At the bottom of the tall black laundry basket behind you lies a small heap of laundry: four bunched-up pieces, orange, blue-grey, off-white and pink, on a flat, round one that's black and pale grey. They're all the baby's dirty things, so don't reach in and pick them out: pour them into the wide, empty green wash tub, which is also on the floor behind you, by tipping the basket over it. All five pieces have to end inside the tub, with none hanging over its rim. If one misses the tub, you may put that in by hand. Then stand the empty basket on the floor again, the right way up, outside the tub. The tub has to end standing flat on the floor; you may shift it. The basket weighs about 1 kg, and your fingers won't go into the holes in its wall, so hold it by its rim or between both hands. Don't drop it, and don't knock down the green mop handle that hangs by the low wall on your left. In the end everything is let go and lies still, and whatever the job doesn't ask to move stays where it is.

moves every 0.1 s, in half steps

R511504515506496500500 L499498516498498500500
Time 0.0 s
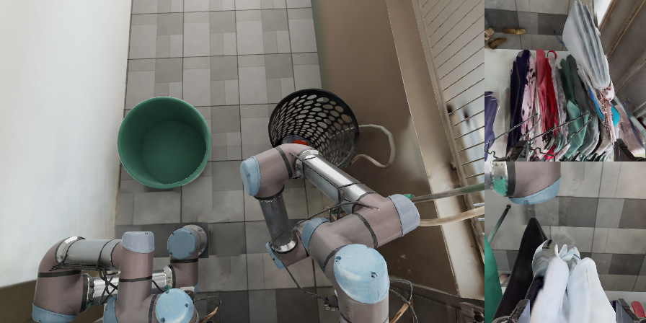C576 R460732169501588452600502505087 L559657171520558421598489517087

R523506527512492503500 L496494532496494500500
R545512556524484503500 L495488564492488498500
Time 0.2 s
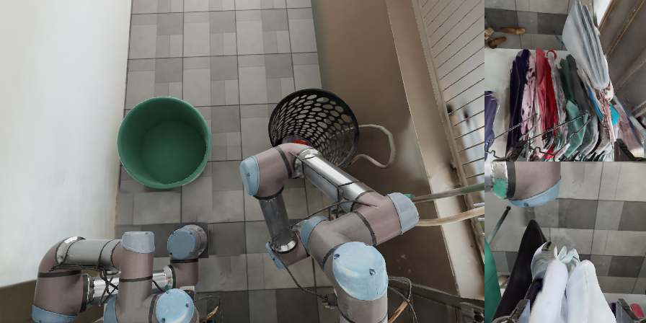C576 R461733170501589454600502506087 L558657172521558421598489518087

R564516579534478504500 L492484590488484497500
R593520611546468506500 L488478630482476497500
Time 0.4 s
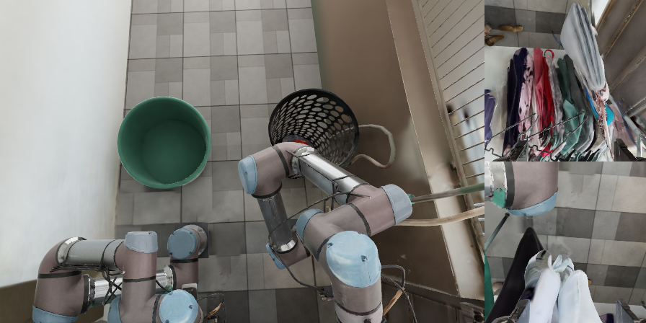C576 R464734174502591460599502511087 L558656177524556420597489521087

R614522638556460507500 L484474663476470497500
R635522655562454507500 L479472691470462495500
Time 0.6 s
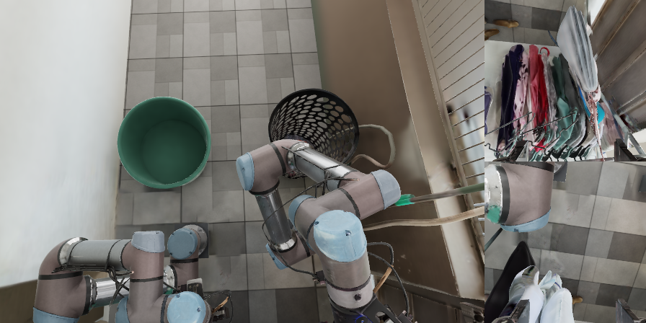C576 R470735182503595470598502519087 L557654186529552419596489528087

R646522665566448507500 L476474711466458494500
R655522661564446505500 L471478723462452494500
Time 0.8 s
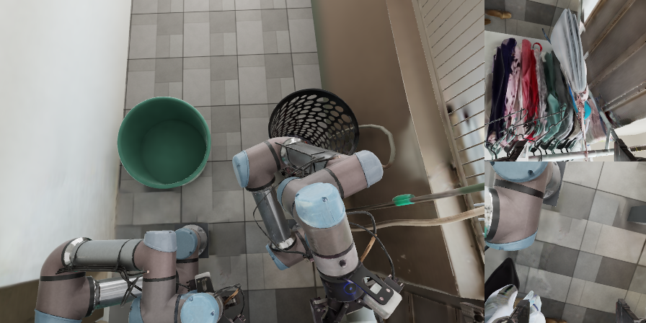C576 R479737192504599484596501529087 L556652198537546419593491536087

R661520654560446503500 L465484729460450494500
R664520636554448501500 L459492732458446492500
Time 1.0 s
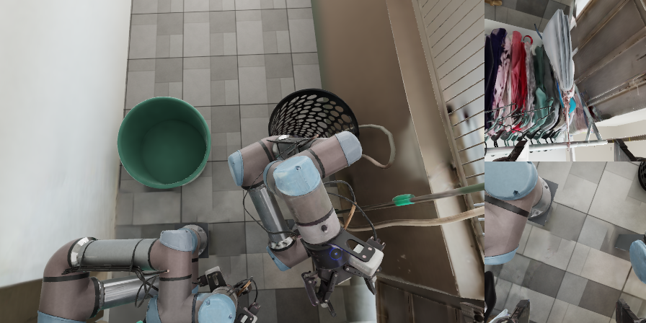C576 R489738201504600497592497540087 L554651212545539420588493547087

R667522620550452498500 L453500732456442492500
R672524598544454496500 L443512730454440492500
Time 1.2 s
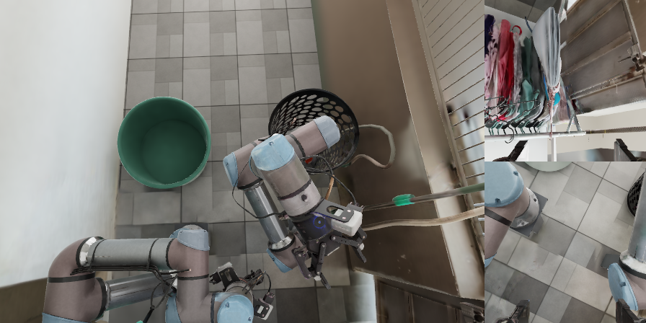C576 R498739209504600509587492548087 L552651226555531423582496557087

R674528580538456494500 L433524727452438492500
R677532562530458491500 L420538718452438490488
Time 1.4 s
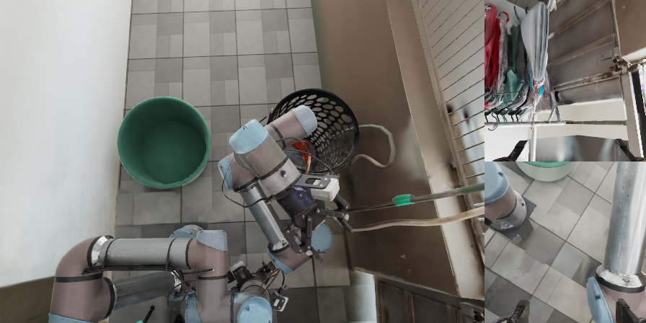C576 R509741214504598517582487556087 L548652240566523428574501567087

R680534551527458489500 L410552712452440490488
R682536547521456487500 L396570699452446490476
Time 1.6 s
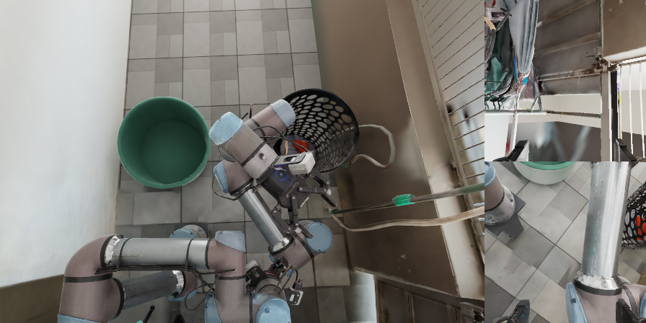C576 R520743218504597523577482562087 L543654253575514435565506576083

R682536547517454485500 L389584691452452490476
R684534557511450482500 L384604675450462490471
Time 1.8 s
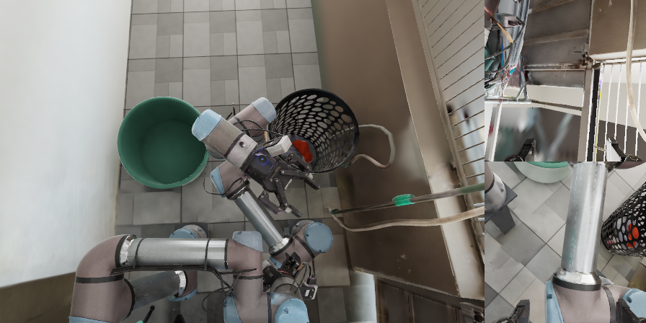C576 R530745220504596527570478568087 L537659264581506442557513581071

R683532569507448480500 L380620665450470490475
R680530589503444478500 L383638649453480488470
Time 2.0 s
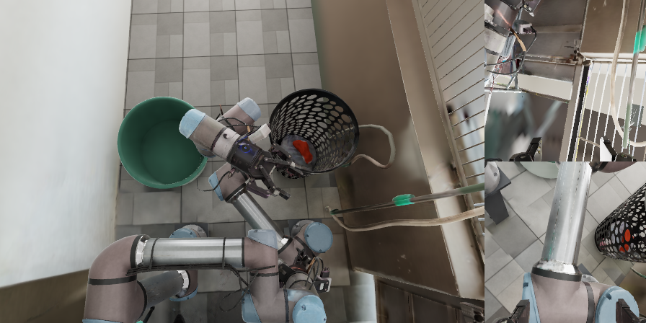C576 R541747224505595529561474575087 L529666275585499448551520583058

R677528603501442476500 L385650639453488488473
R669528620499438476500 L390662629453494486469
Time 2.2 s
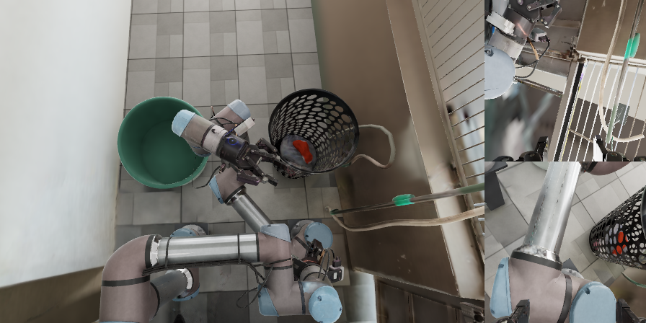C576 R552749230506595530551471581087 L522674283587491451550527583045

R662530634497438476500 L396672621453498486473
R651534645495436476500 L402680616453502484471
